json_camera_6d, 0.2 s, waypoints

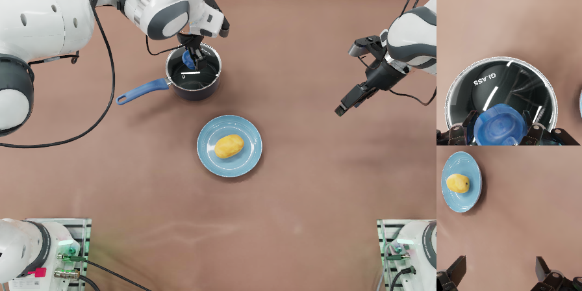R 341 -96 942, -40 55 73, 71 -32 63, 86. L -73 -257 1062, 1 33 94, 46 84 -30, 60. Camera 1049, -1 -32 -95
{"right": {"position": [0.341, -0.096, 0.942], "rotation": [-0.578, -0.772, 0.262, 0.709, -0.317, 0.629], "gripper": 0.086}, "left": {"position": [-0.073, -0.257, 1.062], "rotation": [0.887, -0.440, 0.142, 0.462, 0.836, -0.296], "gripper": 0.060}}

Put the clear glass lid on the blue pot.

{"right": {"position": [0.341, -0.096, 0.942], "rotation": [-0.577, -0.773, 0.263, 0.710, -0.316, 0.629], "gripper": 0.086}, "left": {"position": [-0.074, -0.259, 1.060], "rotation": [0.886, -0.441, 0.141, 0.463, 0.836, -0.294], "gripper": 0.021}}
